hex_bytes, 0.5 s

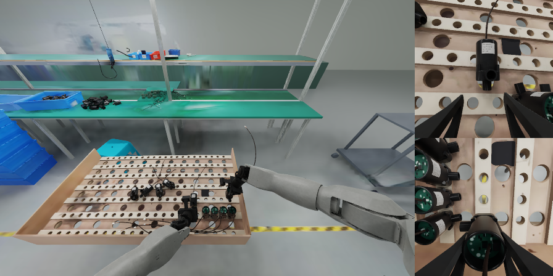R 150 805 436, -30 95 -1, -1 0 100, 44. L -100 848 341, 7 73 68, 99 -12 2, 57. Base. Camera 927, 0 64 77, 100 0 0

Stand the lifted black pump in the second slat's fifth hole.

7E47DA86A810808807A2B88380B84D7FD8347EA5AF800800800
